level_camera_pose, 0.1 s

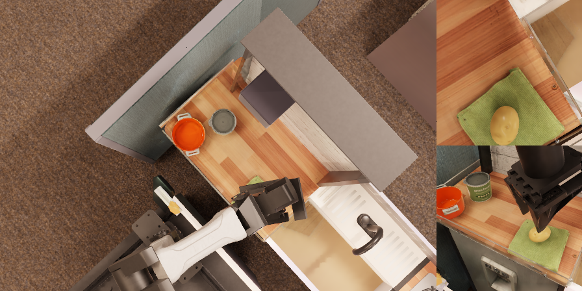R 87 1361 -74, 29 96 4, 19 -2 -98, 48. Camera 1449, 0 100 5, 100 0 0
R522840231529596504519498402048

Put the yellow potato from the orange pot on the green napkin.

R522830232533594505519499402049
